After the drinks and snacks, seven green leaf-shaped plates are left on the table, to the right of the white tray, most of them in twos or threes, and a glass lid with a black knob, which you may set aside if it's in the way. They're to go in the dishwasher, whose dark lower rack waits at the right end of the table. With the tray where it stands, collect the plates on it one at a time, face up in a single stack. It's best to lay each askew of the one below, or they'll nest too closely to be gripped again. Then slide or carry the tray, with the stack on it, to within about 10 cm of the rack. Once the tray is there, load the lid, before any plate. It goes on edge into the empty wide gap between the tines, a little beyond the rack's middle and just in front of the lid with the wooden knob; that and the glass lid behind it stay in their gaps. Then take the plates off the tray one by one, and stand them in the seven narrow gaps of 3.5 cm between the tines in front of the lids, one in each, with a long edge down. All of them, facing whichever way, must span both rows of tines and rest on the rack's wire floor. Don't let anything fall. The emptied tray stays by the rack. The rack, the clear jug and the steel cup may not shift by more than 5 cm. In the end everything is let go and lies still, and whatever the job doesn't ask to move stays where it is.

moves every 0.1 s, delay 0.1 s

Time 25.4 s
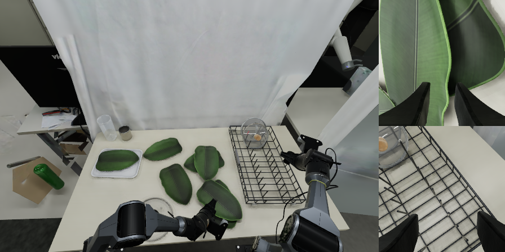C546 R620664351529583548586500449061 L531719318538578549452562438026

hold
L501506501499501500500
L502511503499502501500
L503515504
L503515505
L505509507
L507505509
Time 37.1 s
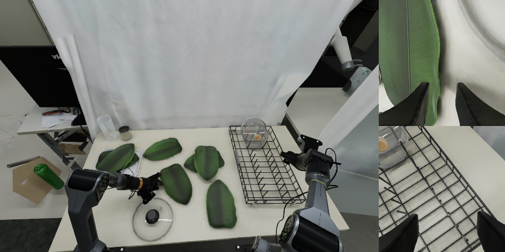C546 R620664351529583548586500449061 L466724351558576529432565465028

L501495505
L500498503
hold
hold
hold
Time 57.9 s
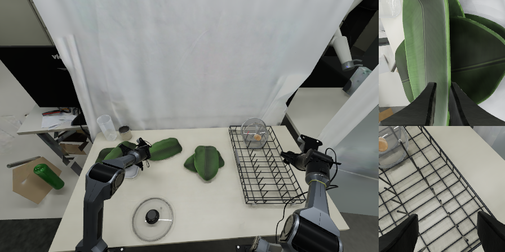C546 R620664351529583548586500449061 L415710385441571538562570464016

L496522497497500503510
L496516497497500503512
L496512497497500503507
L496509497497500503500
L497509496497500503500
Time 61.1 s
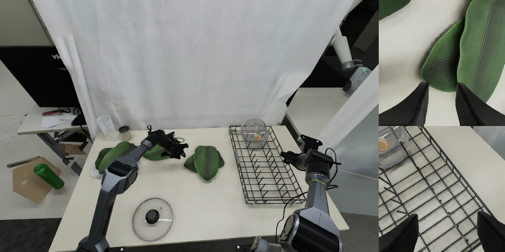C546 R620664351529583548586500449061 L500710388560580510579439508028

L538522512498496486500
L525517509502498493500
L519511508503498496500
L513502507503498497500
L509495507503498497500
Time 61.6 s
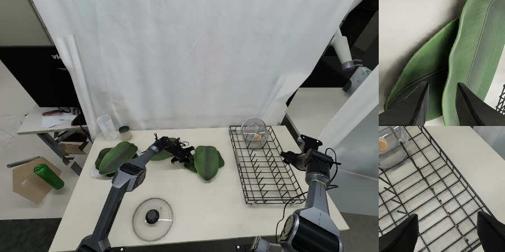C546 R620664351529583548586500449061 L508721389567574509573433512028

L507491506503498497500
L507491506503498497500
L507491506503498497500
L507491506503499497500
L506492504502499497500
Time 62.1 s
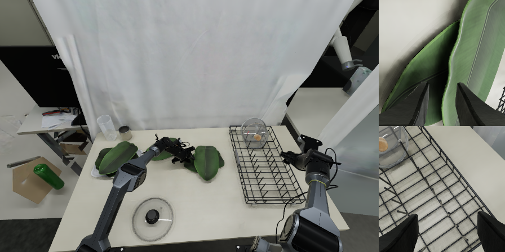C546 R620664351529583548586500449061 L509721390567573510572432513028

L504494503
L502497501
L501498501
hold
hold
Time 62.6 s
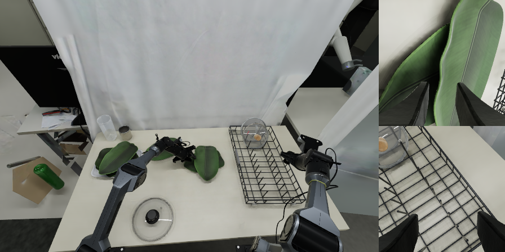C546 R620664351529583548586500449061 L511719391569572512571430512028

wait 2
L502503500
L504506500
L506511500
L506517500
L508516500
L510512500
L512506501
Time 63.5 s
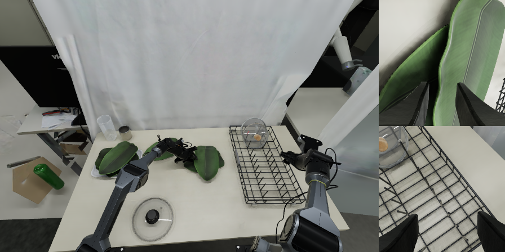C546 R620664351529583548586500449061 L514722391569571512571430511028

L512504502
L509505501
L507505499
L504506498
L503507497
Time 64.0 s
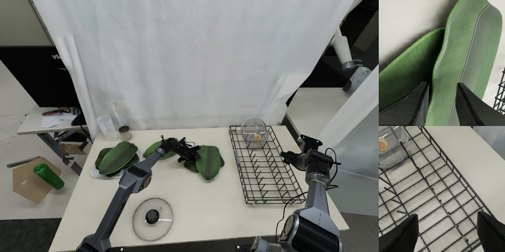C546 R620664351529583548586500449061 L518722393569571514570429512028

L501510497499501502471
L500513497499501502471
L499512497499501502485
L498511497
L497507497
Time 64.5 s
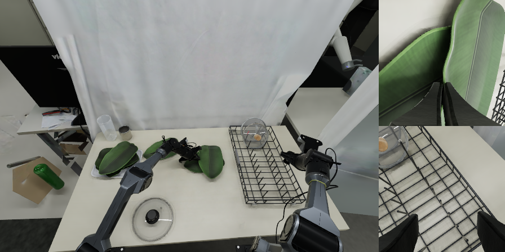C546 R620664351529583548586500449061 L519723393569571514570429510003

L497502497
L499493497
L502485497
L505472498
L508462499499500500497
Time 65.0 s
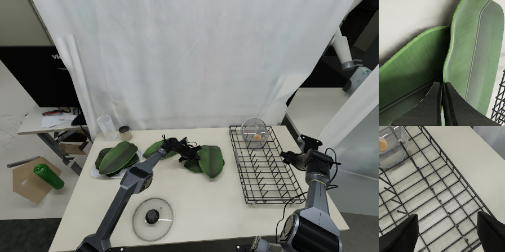C546 R620664351529583548586500449061 L519721393568572513571430511003

L503456495
L497455492
L491458487
L488459485
L490472490
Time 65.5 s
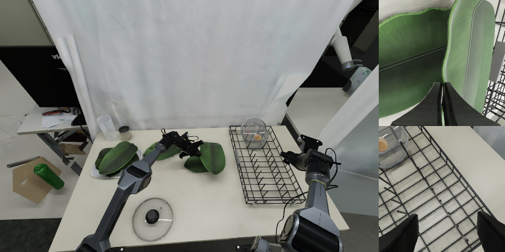C546 R620664351529583548586500449061 L520707390568572511571431512002

L494483497
L497490503
L498493504
L498493504
L498493504
L498493503
L499494502
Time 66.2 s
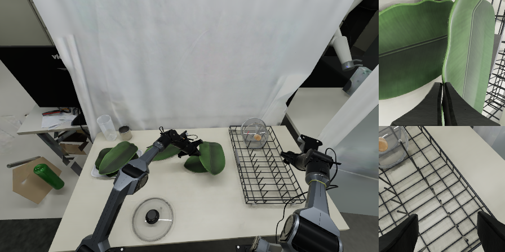C546 R620664351529583548586500449061 L518702387568573511572431511002

L500496501
L499498501
hold
hold
hold
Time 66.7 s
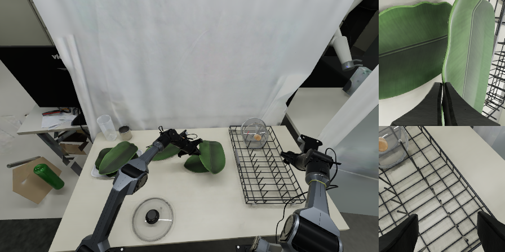C546 R620664351529583548586500449061 L518701388568572512571431512002

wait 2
L495510508504502502498
L488521517508503504498
L488537519508503505498
L489551518507502505498
L493551511504501504498
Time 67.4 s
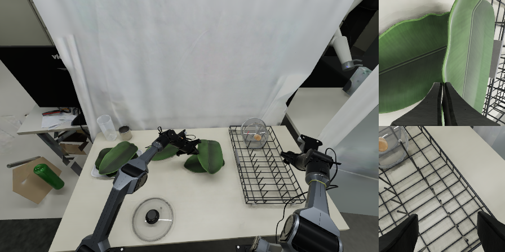C546 R620664351529583548586500449061 L516706391567572515573431505002

L496545504502501503498
L499532500
L501522499
L501515499499500501514
L501514498498500501507
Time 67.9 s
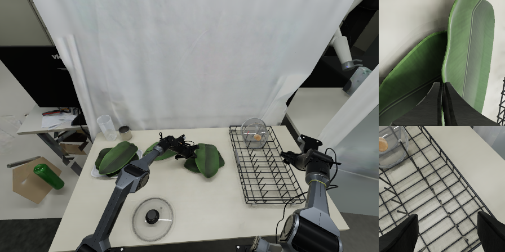C546 R620664351529583548586500449062 L514718394566573517574433502005

L501516497498501501514
L501519497498501501508
L501521497498501502515
L501522497498501502510
L500520497498501502512
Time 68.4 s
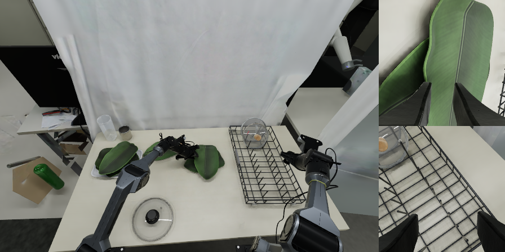C546 R620664351529583548586500449062 L514719394566573518574432503028

L500517496498501502508
L500515496498501502500
L500515496498501502500
L500515496498501502500
L500515496498501502500
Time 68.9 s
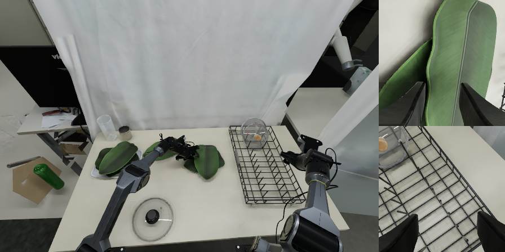C546 R620664351529583548586500449062 L514720394566573517574432503035

L500513496
L500508497
L501504497
L501501498
hold
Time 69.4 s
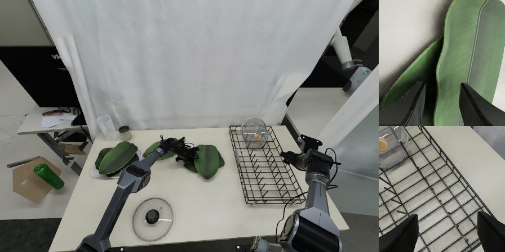C546 R620664351529583548586500449062 L515723394566574516574433504035

hold
hold
hold
L493495498
L486489496
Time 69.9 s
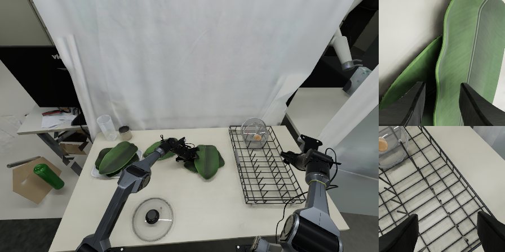C546 R620664351529583548586500449062 L515723393565574516575434503036

L478478489499499500500
L474466485498496498500
L481464477495489494490
L490468471493484492490
L501491481495486493494
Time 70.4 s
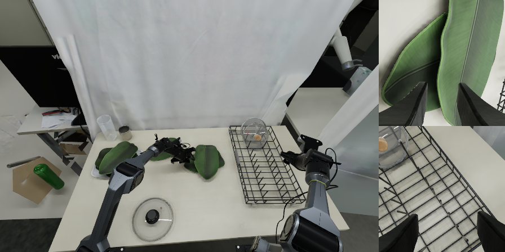C546 R620664351529583548586500449062 L507714384566574516573433513026

L510510493498492496500
L512518501500497498500
L509520502
L505514503
L503505503
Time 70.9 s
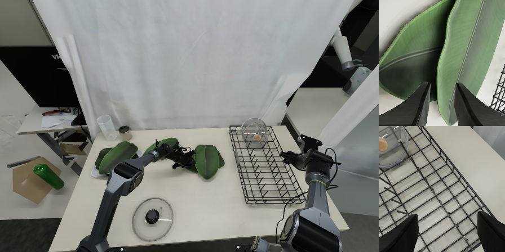C546 R620664351529583548586500449062 L511719381566573517570431519026

L502499504
L501498503
L501498503
L501499502
L501499502
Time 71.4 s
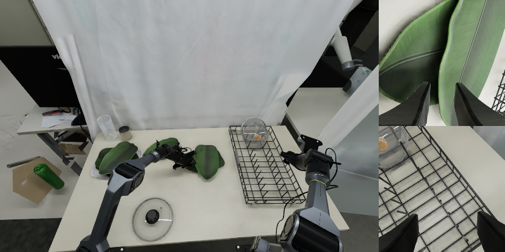C546 R620664351529583548586500449062 L511719382567572518570431519026

hold
hold
hold
L501505500
L503510501
L505514501
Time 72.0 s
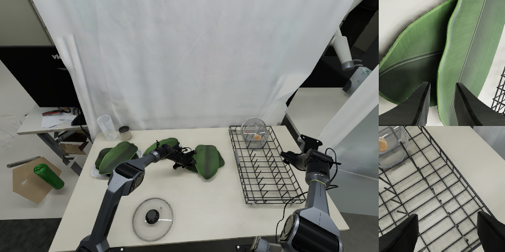C546 R620664351529583548586500449062 L511720383567572519569430519026

L506515501
L508511502
L510505503
L512501504
L513500503
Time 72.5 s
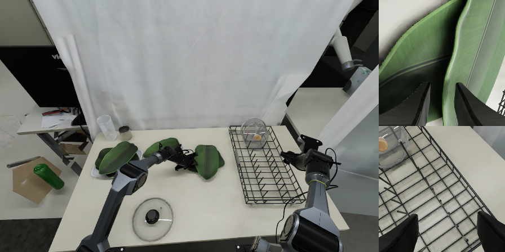C546 R620664351529583548586500449062 L514724383567571519569430519026

L510501502
L508502501
L504503501
L502504500
L500505499500501501474
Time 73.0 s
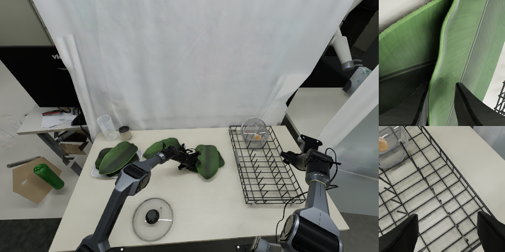C546 R620664351529583548586500449062 L518724385567571520568430519026

L500507499500501501474
L500506499500501501488
L499507498499500501493
L498504497498500501493
L497499497498500501493
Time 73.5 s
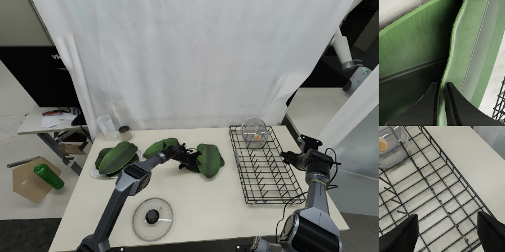C546 R620664351529583548586500449062 L519724385568571520568429517007

L499489497
L501480498
L504468499
L505461500498499501495
L500459497
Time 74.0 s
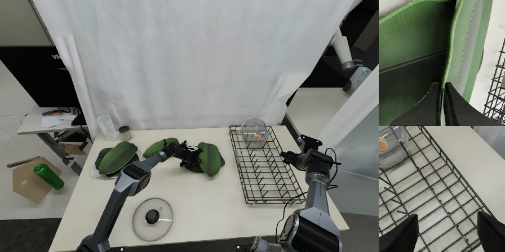C546 R620664351529583548586500449062 L521716386568570520568429517003

L495456494
L491457492
L490456491
L492467495
L494479498
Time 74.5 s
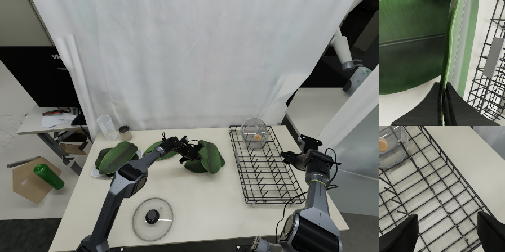C546 R620664351529583548586500449062 L520703383567572518569430519002

L495488500
L496492500
L496491501
L497491502
L498492501
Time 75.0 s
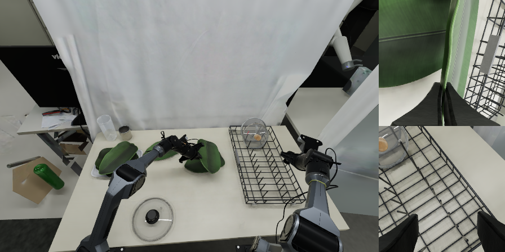C546 R620664351529583548586500449062 L520702382567572518569431519002

L499495501
L499498501
hold
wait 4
L486499499498495502498
L472497499496490503498
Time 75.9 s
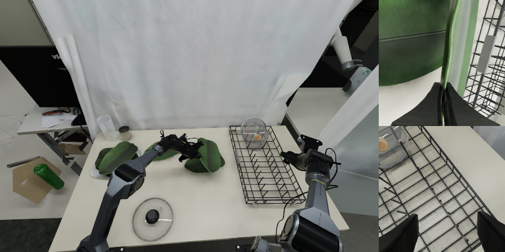C546 R620664351529583548586500449062 L519700382567572519569430519002

L449494499493483505498
L433490502493477505498
L423488503494472505498
L420488503496470505498
L421489502498469504498
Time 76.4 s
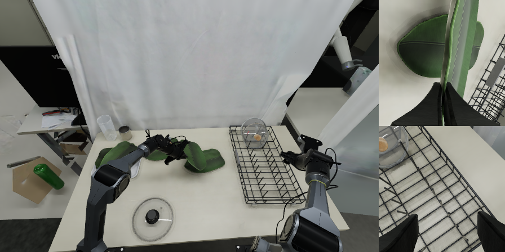C546 R620664351529583548586500449062 L496697379556579526566439544002

L422490501499470503498
L422490501500469502498
L422490502501469501498
L422490502503468501498
L423491502505468500498
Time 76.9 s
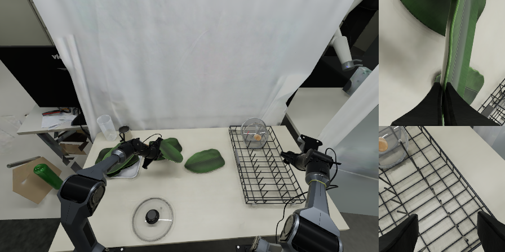C546 R620664351529583548586500449062 L461691377535582546540443572002

L423491502507469500498
L423491503508469500498
L422492503509469500498
L422494504510469501498
L424502504512470502498
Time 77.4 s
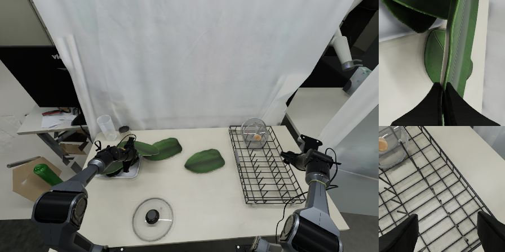C546 R620664352529583548586500449062 L433689376514578561509437577002

L425510504512471503498
L446524504509479503498
L466535505506486504498
L485538505503493504498
L493535504501496504498
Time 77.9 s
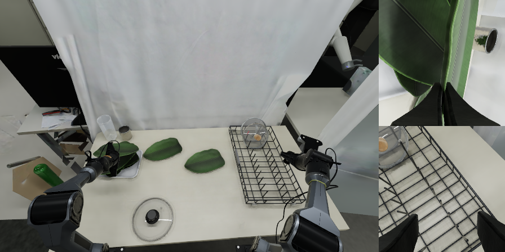C546 R620664352529583548586500449062 L409698375489571570486429570002

L498527502500498503498
L501522501500499503498
L501521500500499503514
L502523499499500503507
L502527498499500501514
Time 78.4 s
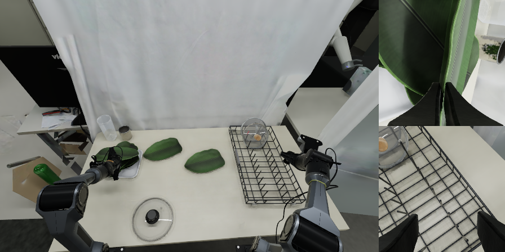C546 R620664352529583548586500449062 L408704376485570570486429569008

L502529498498500501508
L503527500499500500515
L503525501499502501510
L503519500499502501512
L503514499499502501508
